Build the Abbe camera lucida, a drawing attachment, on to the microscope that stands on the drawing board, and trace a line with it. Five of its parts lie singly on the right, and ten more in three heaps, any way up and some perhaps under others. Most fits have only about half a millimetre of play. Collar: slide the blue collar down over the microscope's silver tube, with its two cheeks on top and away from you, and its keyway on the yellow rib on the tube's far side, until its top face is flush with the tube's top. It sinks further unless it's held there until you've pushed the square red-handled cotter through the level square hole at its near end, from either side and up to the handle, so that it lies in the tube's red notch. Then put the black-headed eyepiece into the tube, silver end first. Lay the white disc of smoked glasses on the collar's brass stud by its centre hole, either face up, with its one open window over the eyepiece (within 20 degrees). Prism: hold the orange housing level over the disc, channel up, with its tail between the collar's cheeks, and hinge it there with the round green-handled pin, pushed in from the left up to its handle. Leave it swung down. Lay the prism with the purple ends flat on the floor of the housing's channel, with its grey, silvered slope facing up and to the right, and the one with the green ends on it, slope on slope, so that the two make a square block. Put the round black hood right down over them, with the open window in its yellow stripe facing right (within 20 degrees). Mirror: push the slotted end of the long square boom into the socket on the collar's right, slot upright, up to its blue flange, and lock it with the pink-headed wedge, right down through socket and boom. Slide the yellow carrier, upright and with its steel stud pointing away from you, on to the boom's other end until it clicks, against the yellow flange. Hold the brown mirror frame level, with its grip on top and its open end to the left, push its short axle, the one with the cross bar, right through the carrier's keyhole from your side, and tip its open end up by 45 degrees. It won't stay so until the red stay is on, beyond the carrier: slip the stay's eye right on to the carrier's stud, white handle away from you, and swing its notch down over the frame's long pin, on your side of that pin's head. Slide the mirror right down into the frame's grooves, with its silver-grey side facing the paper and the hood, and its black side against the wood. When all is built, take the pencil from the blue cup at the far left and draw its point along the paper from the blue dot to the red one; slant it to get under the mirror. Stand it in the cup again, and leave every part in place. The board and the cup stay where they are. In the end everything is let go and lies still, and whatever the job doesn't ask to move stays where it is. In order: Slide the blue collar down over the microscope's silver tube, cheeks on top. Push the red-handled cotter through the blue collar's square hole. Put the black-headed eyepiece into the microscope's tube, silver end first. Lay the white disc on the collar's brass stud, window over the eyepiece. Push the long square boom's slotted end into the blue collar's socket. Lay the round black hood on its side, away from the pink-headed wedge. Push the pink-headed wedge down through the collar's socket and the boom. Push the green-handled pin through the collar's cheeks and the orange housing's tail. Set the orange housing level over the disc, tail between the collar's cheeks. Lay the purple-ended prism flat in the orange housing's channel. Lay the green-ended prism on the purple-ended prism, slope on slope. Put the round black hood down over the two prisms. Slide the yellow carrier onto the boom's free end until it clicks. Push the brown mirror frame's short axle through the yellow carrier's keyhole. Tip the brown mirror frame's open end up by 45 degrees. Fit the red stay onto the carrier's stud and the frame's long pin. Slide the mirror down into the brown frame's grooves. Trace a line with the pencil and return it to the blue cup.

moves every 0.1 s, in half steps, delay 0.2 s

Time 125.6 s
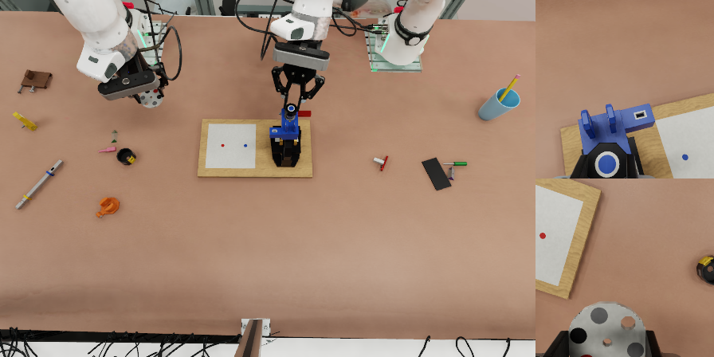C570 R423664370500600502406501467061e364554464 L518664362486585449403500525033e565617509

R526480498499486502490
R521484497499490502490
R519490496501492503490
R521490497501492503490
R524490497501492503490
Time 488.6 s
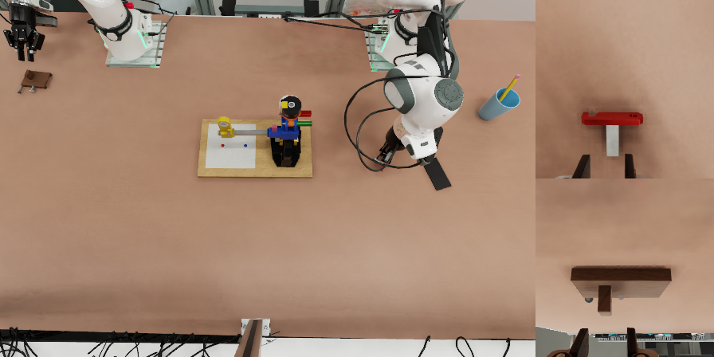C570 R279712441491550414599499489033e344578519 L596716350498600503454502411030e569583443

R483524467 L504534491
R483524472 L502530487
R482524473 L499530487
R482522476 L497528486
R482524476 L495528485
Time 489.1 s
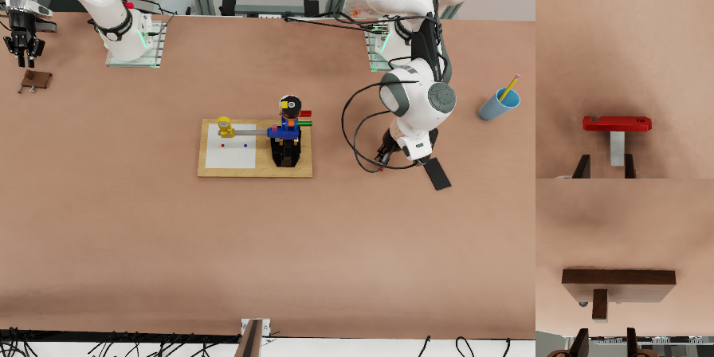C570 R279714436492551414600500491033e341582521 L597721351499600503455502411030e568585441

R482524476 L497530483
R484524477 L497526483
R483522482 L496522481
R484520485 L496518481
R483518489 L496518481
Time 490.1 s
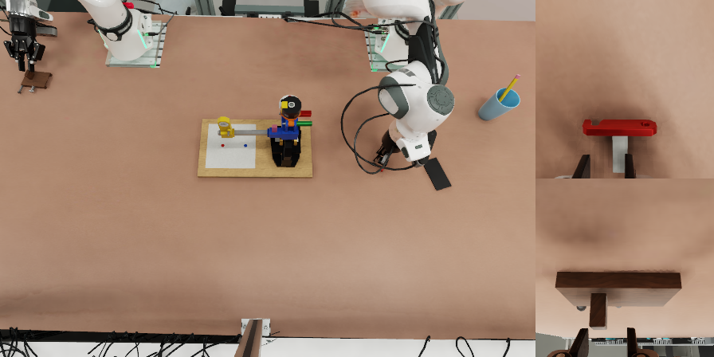C570 R278716433492551414600500490033e339585523 L597724351498600502455501411030e567587440

R489504495 L498510489
R493500500 L497502491
R498498503 L496498495
R502498504 L496496499
R502498504 L496496502
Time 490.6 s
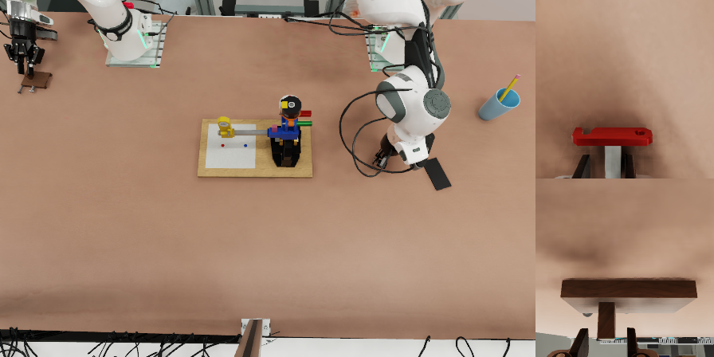C570 R276718431490549414599500488033e337588524 L597726349499600501454501411030e566590438

R503498502 L496496502
R503498502 L496496502
R503498502 L495496504
R503498502 L495496504
R503498502 L496496502
R503498502 L496496502
R503498502 L496494502
R503498502 L497494501
R503498502501500498467 L497496501
R503498502501500498467 L498496503
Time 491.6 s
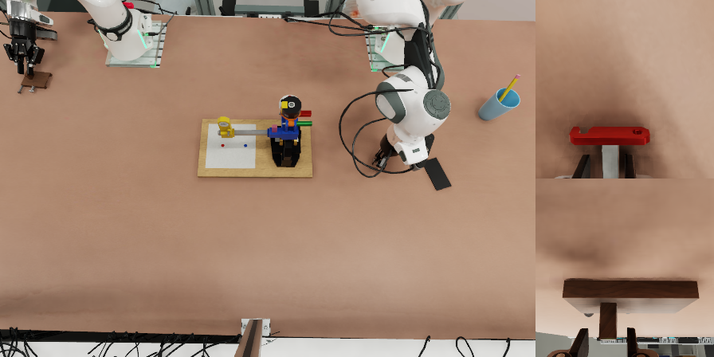C570 R276718432490549414599500488033e337588524 L596726349499600501454501411030e566590438

R503498502501500498467 L498498503
R503498502501500498482
R504498501501500498488
R504498501501500498488 L502500504
R504498501501500498488 L505500503
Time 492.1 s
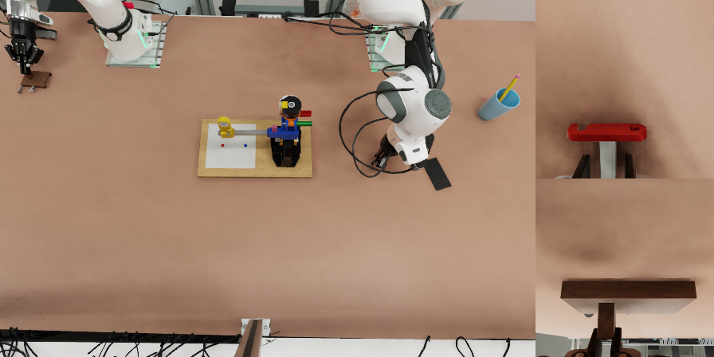C570 R276718432490550414599500488012e337587524 L596726349498600501454500411030e566589438

R503498499 L505500503
L505500503
L504500505
L504500505
L502500504
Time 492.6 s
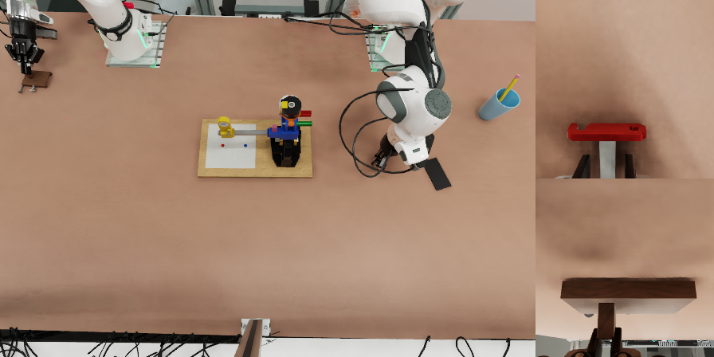C570 R277718432490551414599500488012e337587523 L596726349498600501454500411030e566589438

hold
hold
hold
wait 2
R500492500 L500500500498500499470
R500484500 L500500500498500499470
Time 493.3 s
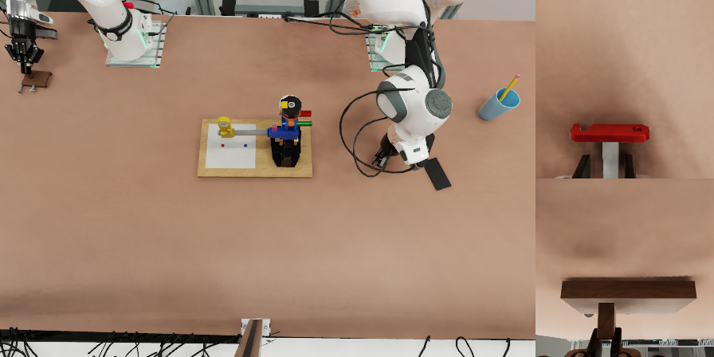C570 R277717432490551414599499488012e337586523 L596726349497600501454500411030e566589438

R501468498 L500500500498500499471
R501456498 L500500500498500499488
R500442488 L501500498498500499489
R496434481 L501500498498500499489
R489438459
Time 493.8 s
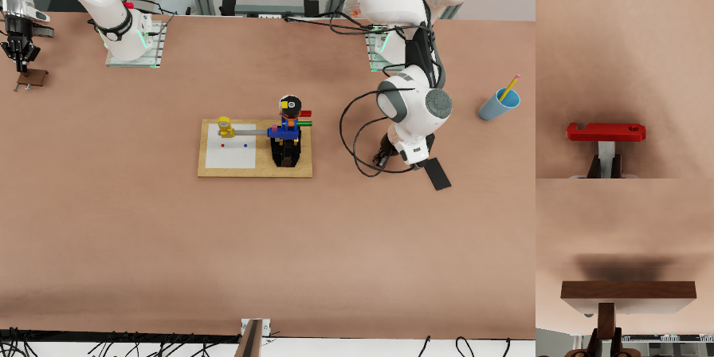C570 R275713431489550414599500487012e339584522 L596726349497600501455500411012e566589438

R482448443
R482464443
R478472435501496498490
R472480426
R467482419
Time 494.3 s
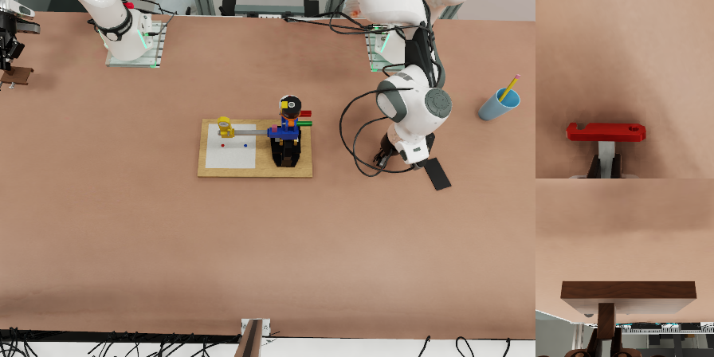C570 R273701423490549414599499488012e342577516 L596726349498600501454500411012e566589439

R465480408
R466476399e438522488
R469474398e438530493
R478474395
R484474396495500504490
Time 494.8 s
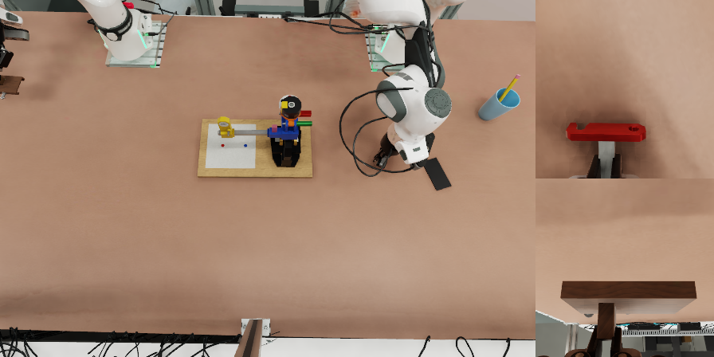C570 R271698409492552415599498490012e335576512 L596726349498600501454500411012e566589439

R490472395493500503490
R498472394492500504490
R503472394491500503490
R507474399491500503490
R501480422491500503490
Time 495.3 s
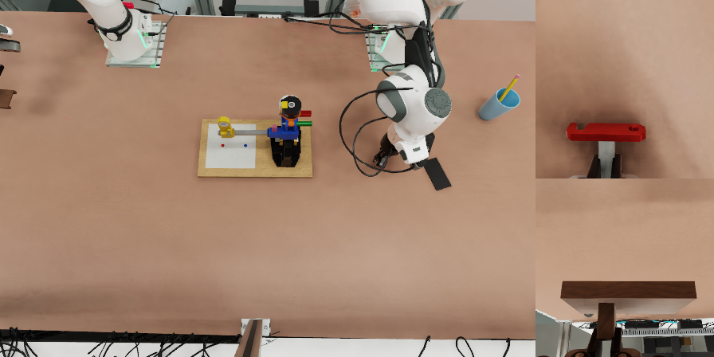C570 R273694392493554416600498490012e327579509 L596726349498600501454500411012e566589439

R502482432491500503490
R501484441491500503490
R503484445492500502490
R502484446492500502490
R501486451492500502490e446588517
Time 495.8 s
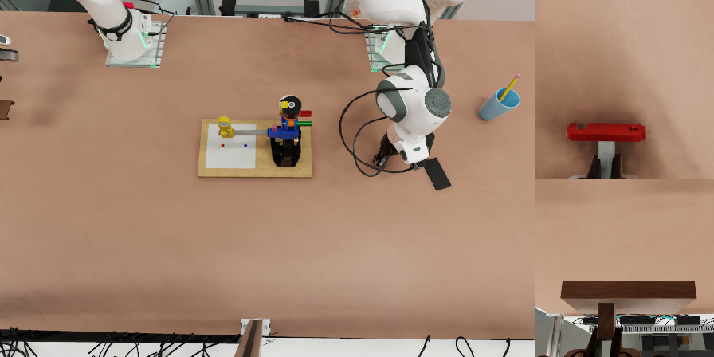C570 R276691381493553416600499491012e319587511 L596726349498600501454500411012e566589439

R499488454493500500490
R498492460493500500490
R495496463
R496498466
R496500466
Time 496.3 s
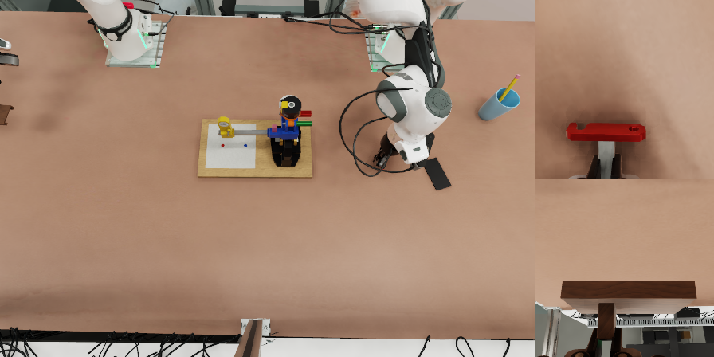C570 R279689375492551414599498490012e314594512 L596726349498600501455500411012e566589439

R492504473
R489506481
R485506486
R484506487
R484506487
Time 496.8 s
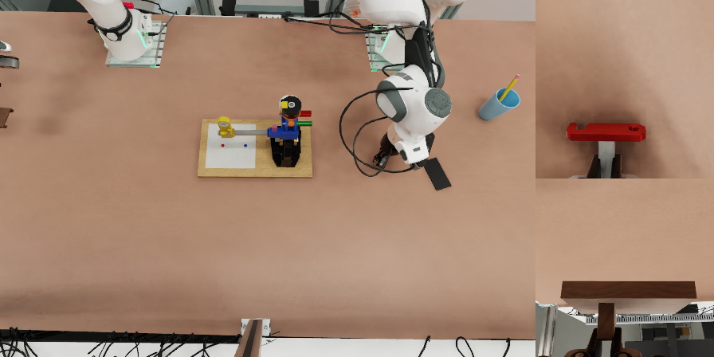C570 R281688373493550414599497490012e313592509 L596726349498600501455500411012e566589439

R485504486
R487504487
R492504490
R496502495
hold
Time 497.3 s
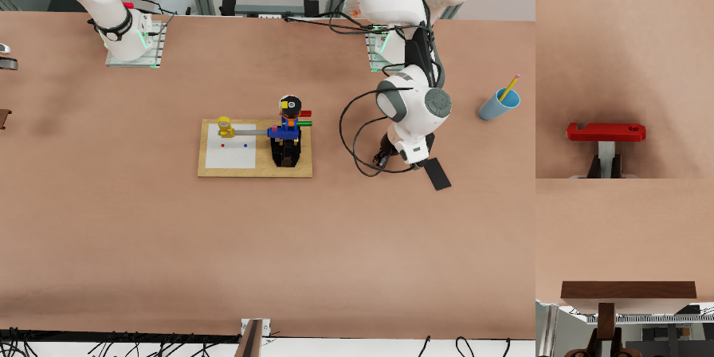C570 R279689371492550414600499490012e313591507 L596726349498600501455500411012e566589439

hold
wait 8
R520494480
R539488456
R552486436
R563492429505494503490
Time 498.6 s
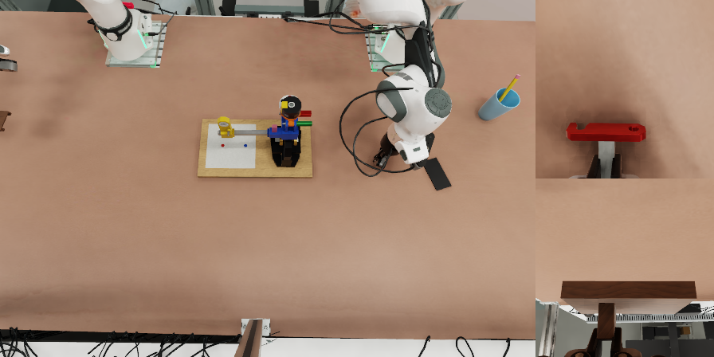C570 R279688370492549413599498489012e312590505 L596726349498600501455500411012e566589439

R573496426508494503490
R576496428508494503490
R577496434507494504490
R578494439507494504490
R581492443505496503490
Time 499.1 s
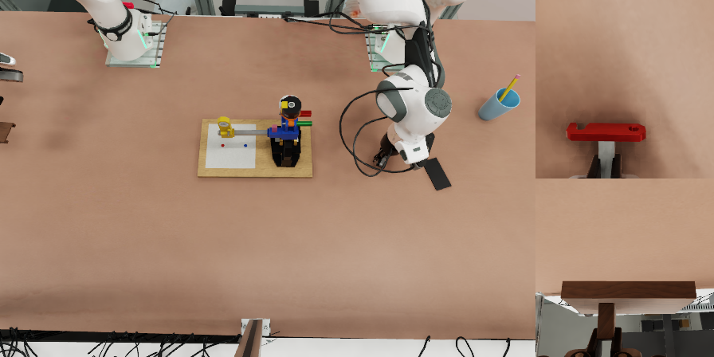C570 R291684357492548412599497489012e315577489 L596726349498600501455500411012e566589439

R584490445503496502490e559440410
R589490448e563444415
R591492450503496502490
R593494453
R596494456
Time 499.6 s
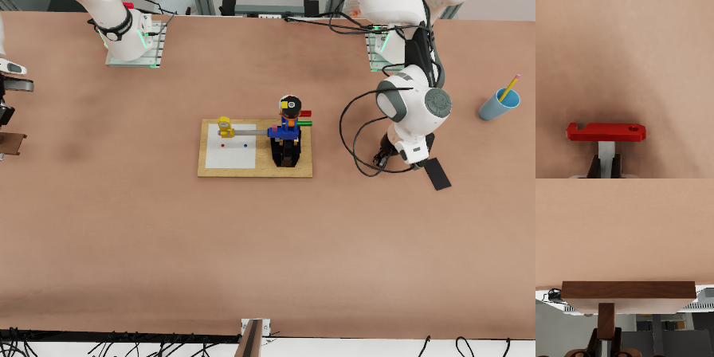C570 R305681346493548413600498490012e323567474 L596726349498600501455500411012e566589439

R597492458e585458429
R597492461e588462436
R598494464
R596496470
R593494475501498498490
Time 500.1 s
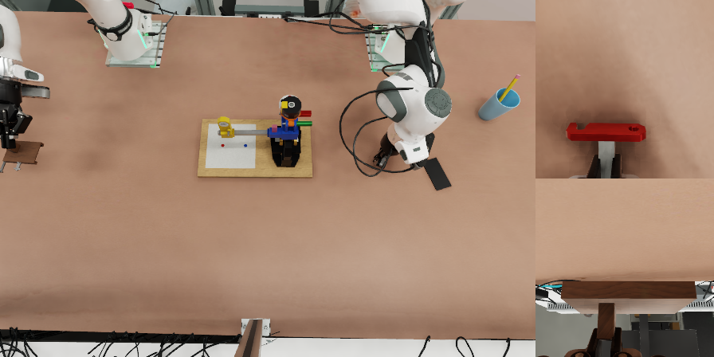C570 R322679337493549413600499492012e335560463 L596726349498600501455500411012e566589439

R593490479e600476465
R579486482499496497490e604478473
R563494489501502496490e609482473
R559500491500500493490e597486476
R555506493501502491490e588492476
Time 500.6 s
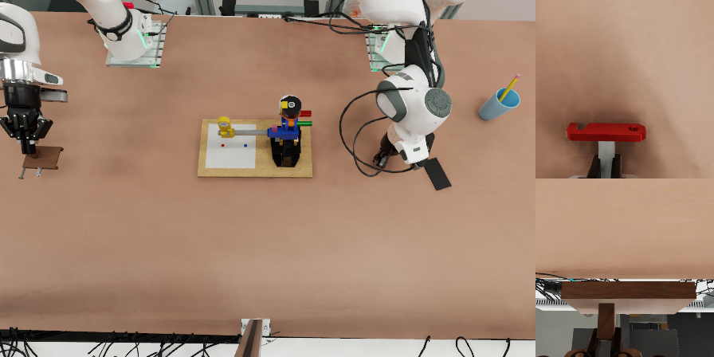C570 R339676333496549413600501496012e349556457 L596726349498600501455500411012e566589439

R541504496500506493490e573496483
R545494494501502491490e564496494
R539486495498504492490e568498502
R530482494497506493490e578500506
R520482494495510497490e595502505
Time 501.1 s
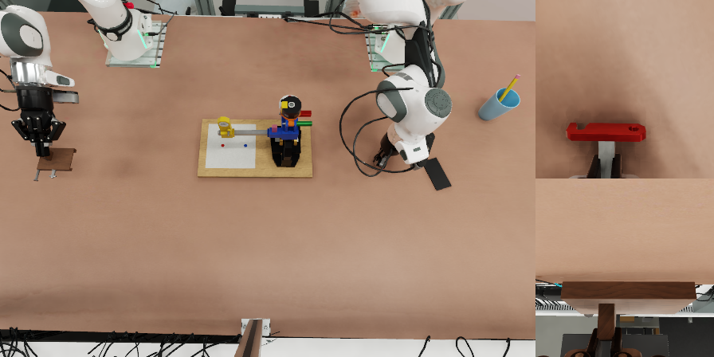C570 R347678332498551414600500497012e363555453 L596726349498600501455500411012e566589439

R540478493496510499490e670518507
R563474496496510499490e758550523
R587470499497508501490e804574544
R603478508499508504490e833602561
R617492519504508508490e844626578
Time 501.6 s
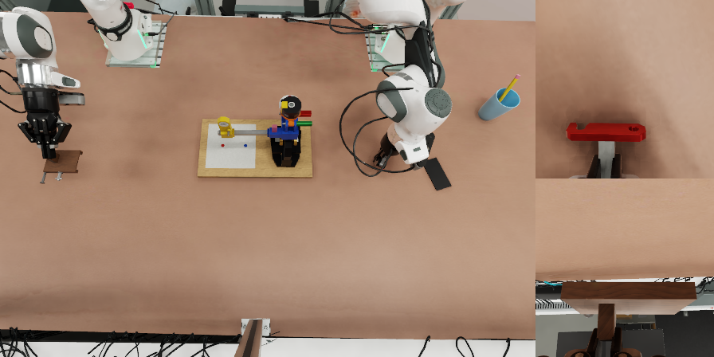C570 R353676329500549413600496497012e374555452 L596726349498600501455500411012e566589439

R619508530507508512490e832648589
R611518539509508515490e801660600
R591512543507510519490e750660612
R571488535500512519490
R562462522493510514490
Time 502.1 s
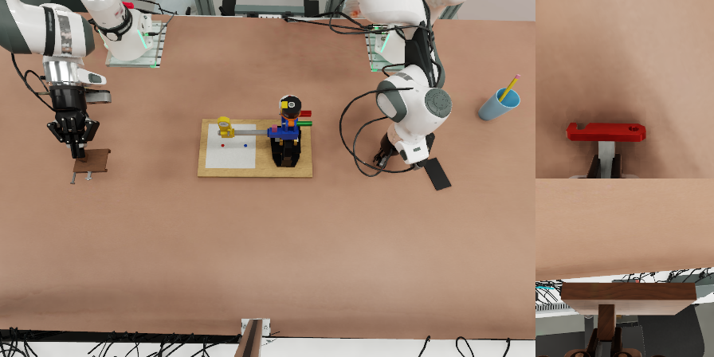C570 R377675330504551414600491499012e406564461 L596726349498600501455500411012e566589439

R570452517492508509490
R583450516491506503490e549572597
R590454516492506502490e535564588
R591456522492504502490
R592454524491504503490
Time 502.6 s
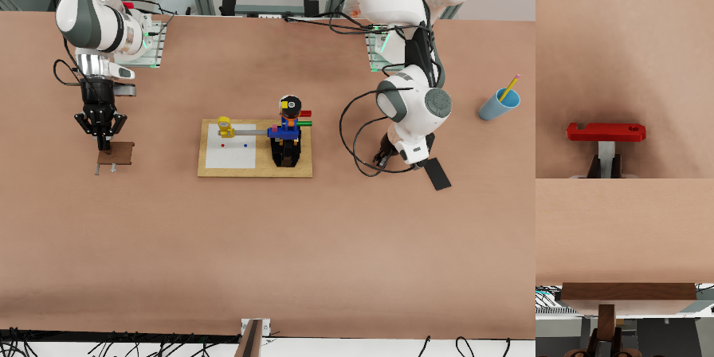C570 R392675336498553415600498497012e426580476 L596726349498600501455500411012e566589439

R591454529491502503490e521562588
R591454533489504502490e518562589
R590454535489502505490
R588450537488502507490
R587448538488500507490
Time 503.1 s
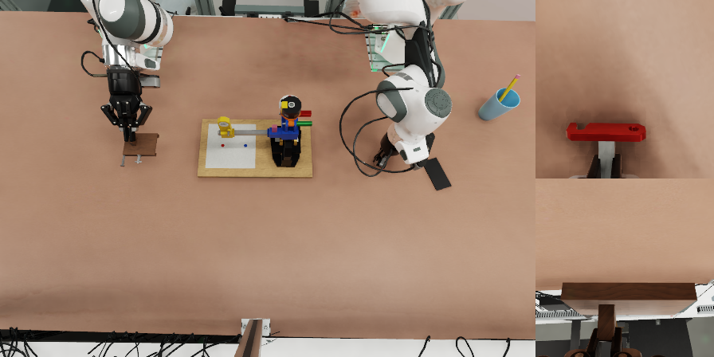C570 R409673342499553416600496496012e427585487 L596726349498600501455500411012e566589439

R586448540489500505490e498546575
R584448543488502504490e494542570
R583450548487502506490
R582446549486500507490
R582444549487500506490
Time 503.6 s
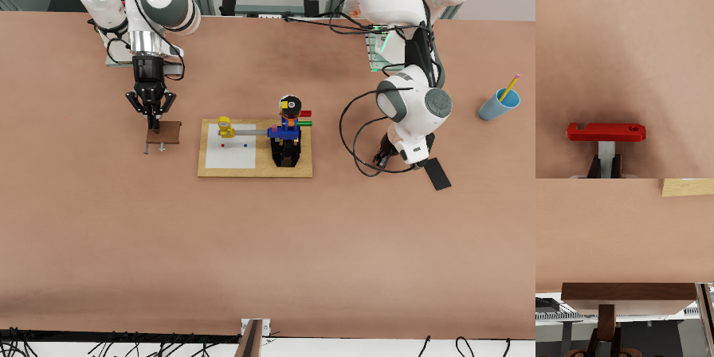C570 R425672351499554416600496496012e426588496 L596726349498600501455500411012e566589439

R580444550488500504490
R579446554488500504490
R579450559489500502490
R578452563490500501490
R579454566490500501490e473488523
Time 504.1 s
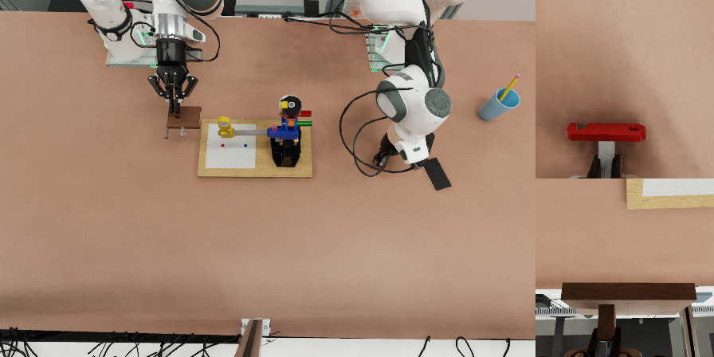C570 R439668361498553415600498497012e423589502 L596726349498600501455500411012e566589439

R576456567491500499490e474482514
R582454564491500499490
R589452561494498498490
R578446542493498500490
R576440516491498499490
